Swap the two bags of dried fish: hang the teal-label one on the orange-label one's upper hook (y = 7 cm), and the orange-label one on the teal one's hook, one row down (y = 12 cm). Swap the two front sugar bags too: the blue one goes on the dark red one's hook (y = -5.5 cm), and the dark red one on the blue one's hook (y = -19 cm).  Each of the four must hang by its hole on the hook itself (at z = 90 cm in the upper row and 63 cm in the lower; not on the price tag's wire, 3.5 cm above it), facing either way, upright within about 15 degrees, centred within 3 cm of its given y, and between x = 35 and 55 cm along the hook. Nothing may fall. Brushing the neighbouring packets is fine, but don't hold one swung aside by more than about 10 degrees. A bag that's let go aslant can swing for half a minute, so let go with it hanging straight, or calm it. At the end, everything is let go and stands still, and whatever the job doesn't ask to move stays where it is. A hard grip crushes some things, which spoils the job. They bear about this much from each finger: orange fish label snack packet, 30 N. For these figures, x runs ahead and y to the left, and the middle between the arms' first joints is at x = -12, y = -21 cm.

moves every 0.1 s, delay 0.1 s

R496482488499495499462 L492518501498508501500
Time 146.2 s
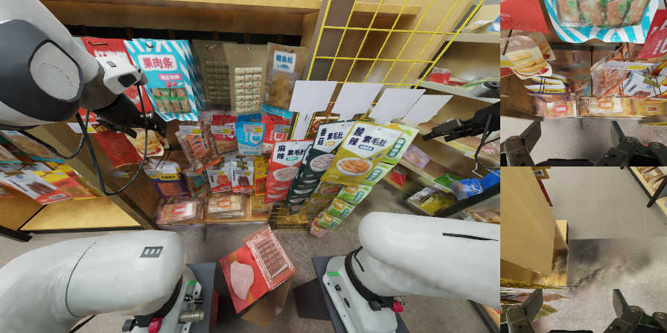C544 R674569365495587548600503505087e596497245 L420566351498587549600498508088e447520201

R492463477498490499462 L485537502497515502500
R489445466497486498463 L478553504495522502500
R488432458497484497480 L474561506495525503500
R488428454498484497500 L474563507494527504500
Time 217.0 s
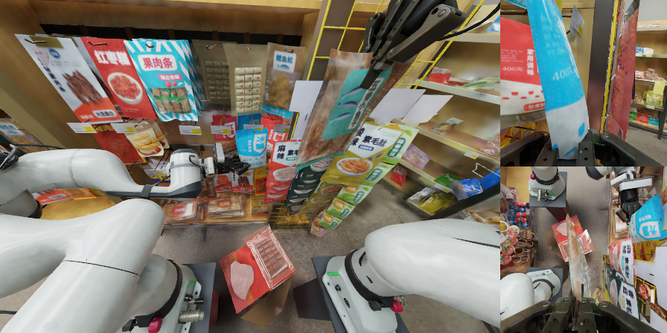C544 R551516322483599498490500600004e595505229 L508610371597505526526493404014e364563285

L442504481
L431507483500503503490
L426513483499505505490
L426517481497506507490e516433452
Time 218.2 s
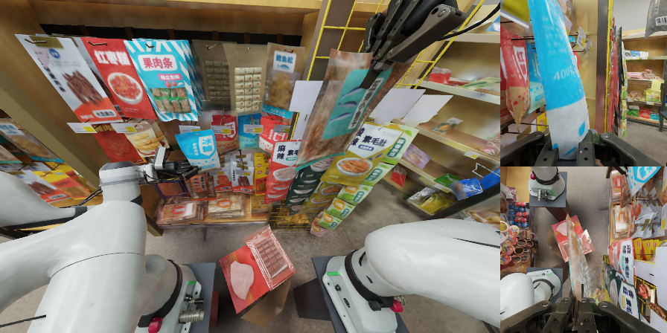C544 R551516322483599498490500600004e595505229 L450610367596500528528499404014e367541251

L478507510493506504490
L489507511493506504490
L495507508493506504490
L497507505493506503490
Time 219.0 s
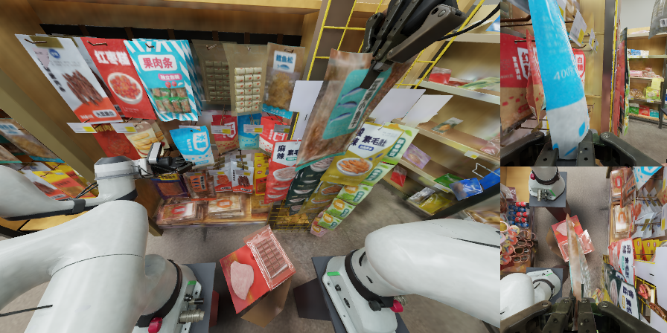C544 R551516322483599498490500600004e595505229 L446610373596502527527498404014e366542255

L495506497494504502490
L495505497494505502490
L496505497495504502490
L497504498496503502490
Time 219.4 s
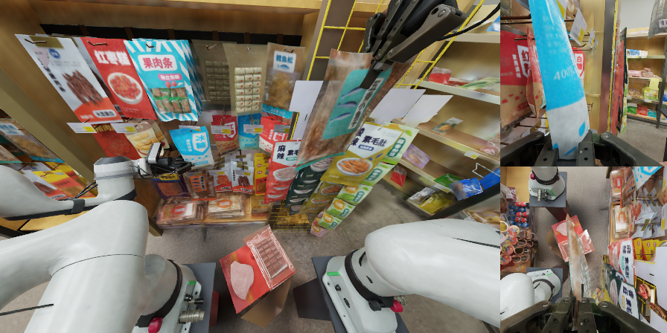C544 R551516322483599498490500600004e595505229 L445611372597503525525496403014e366542255

L499504498497502502490
L500502498
L500502497
L500501497
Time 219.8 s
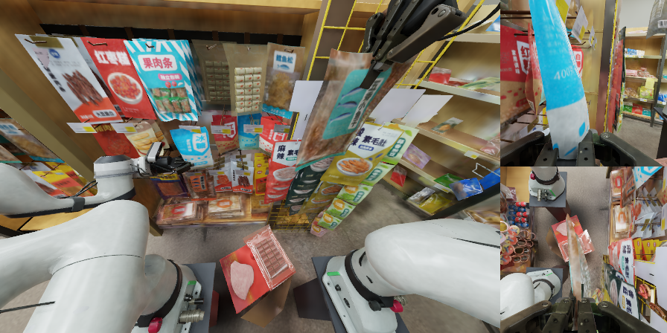C544 R551516322483599498490500600004e595505229 L444611372597504523523494403014e366542256

L500501498
L500501498
hold
hold
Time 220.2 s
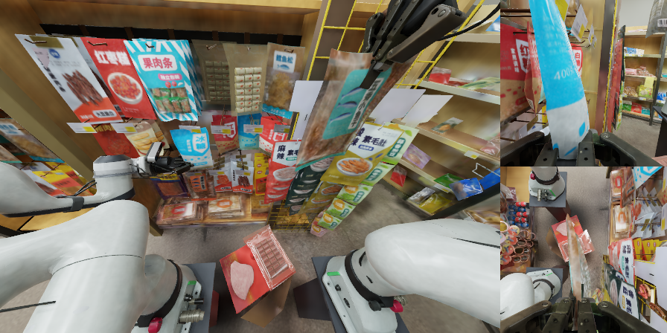C544 R551516322483599498490500600004e595505229 L444612372597505523523494403014e367541256

hold
hold
L502499500
hold
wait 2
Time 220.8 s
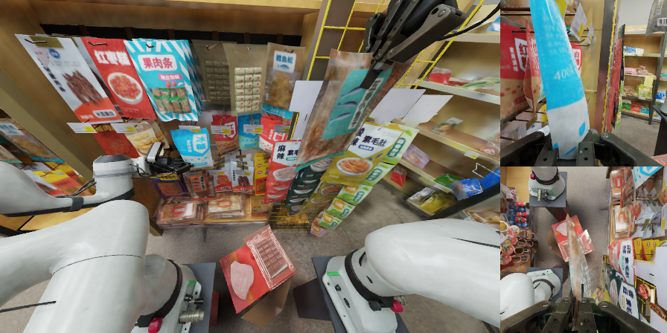C544 R551516322483599498490500600004e595505229 L444612371597505522523494403014e367540257

L501499503500499497490
L502498506499499495490
L502498509499499495490
L501498513499499495490
L499497517500498495490
L497496520500498495490
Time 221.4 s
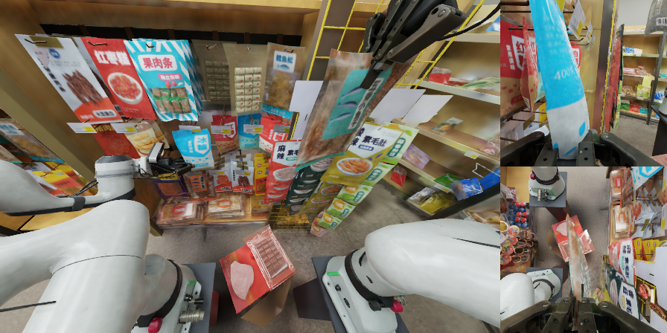C544 R551516322483599498490500600004e595505229 L446613371598505521521493403014e367541258

L495497522500498495490
L495498523500497494490
L496497520500497494490
L496496516500497494490
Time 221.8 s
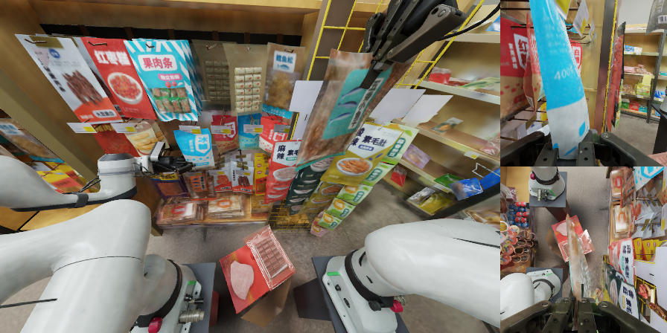C544 R551516322483599498490500600004e595505229 L445614374598506521521493402014e366541260

L497495514500497494490
L496495512499497494490
L496495512499497494490
L496495512499497494490
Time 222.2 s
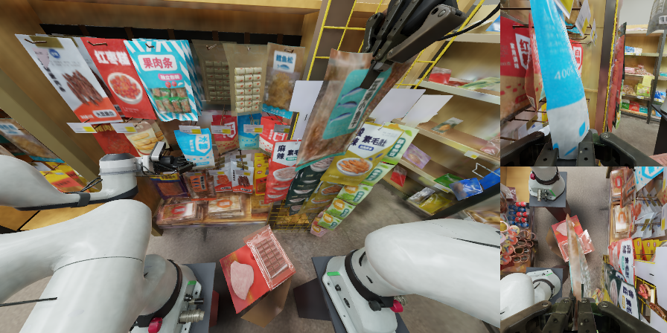C544 R551516322483599498490500600004e595505229 L446614375598505521521493402014e366542261

L496495512499497495490
L496495510500498496490
L497496507500498497490
L498497504
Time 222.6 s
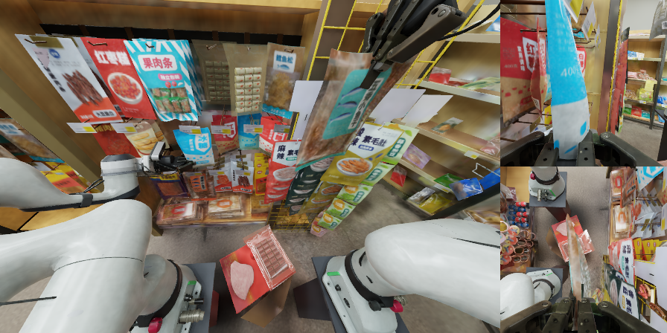C544 R551516322483599498490500600004e595505229 L445613377597501523523492403014e365545261

L499498502
hold
hold
hold
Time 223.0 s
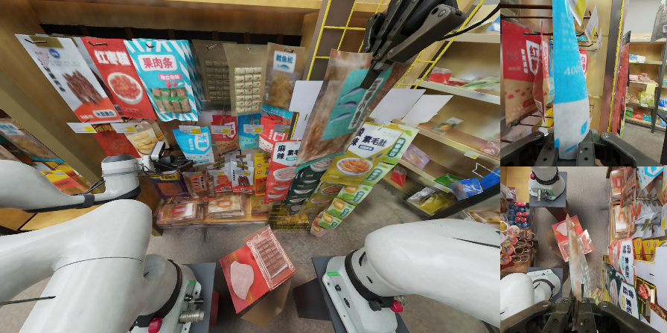C544 R551516322483599498490500600004e595505229 L445612378597500523523492403014e364547261

L500499494
L500499488
L500498485498500500490
L501498483496500499490
L501499481495500498490
L503500479495501499490
L507502477496502499490
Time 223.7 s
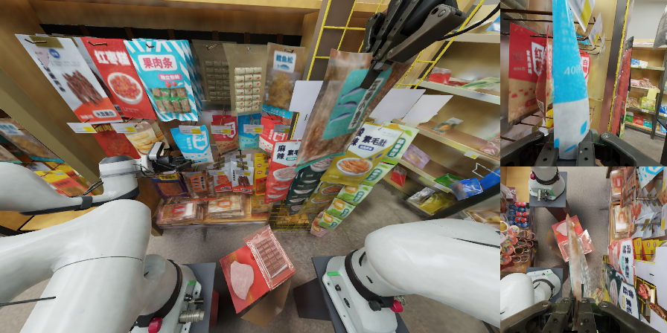C544 R551516322483599498490500600004e595505229 L443611377597497525525486404014e364547260

L507502477496502499490
L506503478497502500490
L505503479
L504503480
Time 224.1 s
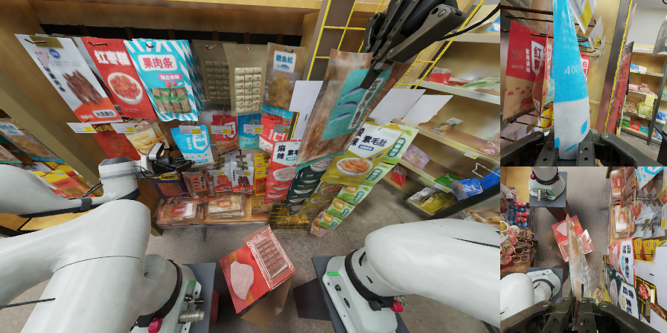C544 R551516322483599498490500600004e595505229 L444611376597496525524482405014e364547259

L503504481
L503504482
L503504482
L503504482
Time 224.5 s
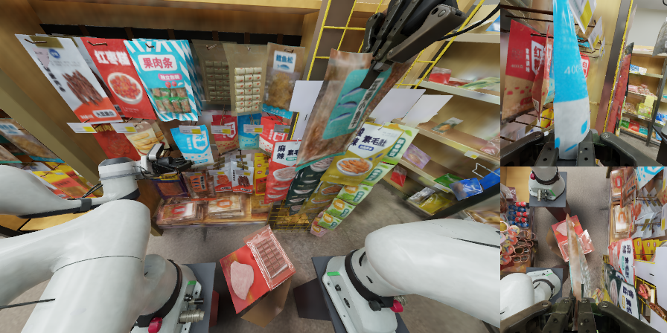C544 R551516322483599498490500600004e595505229 L444611375597495525524481405014e364546258

L503504483
L503505487
L503505492
L504504497
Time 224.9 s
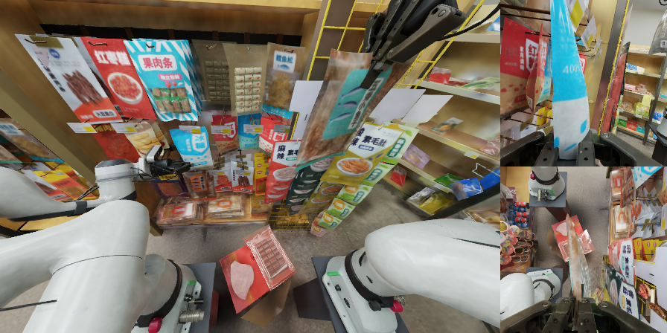C544 R551516322483599498490500600004e595505229 L444611371597497524523481405014e365544256

L503502501
L502501503
L501500504
L501500504
